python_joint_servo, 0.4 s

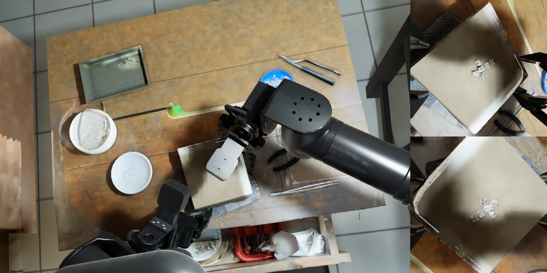R joints -31 -38 62 -100 34 1 71, 380 -77 48, 2 27 -96, 65 73 21, 50. L joints 25 19 -30 -139 13 74 7, 244 32 44, 42 -37 -82, -58 -81 7, 53. Camera 162 -133 991, 24 13 -96, -14 -98 -16
right.servo_j([-0.542, -0.667, 1.080, -1.745, 0.600, 0.010, 1.244])
right.gripper.move(0.050)
left.servo_j([0.431, 0.331, -0.526, -2.425, 0.228, 1.299, 0.122])
left.gripper.move(0.053)

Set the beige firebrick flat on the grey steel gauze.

right.servo_j([-0.510, -0.676, 1.100, -1.752, 0.605, -0.021, 1.207])
right.gripper.move(0.043)
left.servo_j([0.479, 0.338, -0.549, -2.400, 0.208, 1.206, 0.137])
left.gripper.move(0.043)
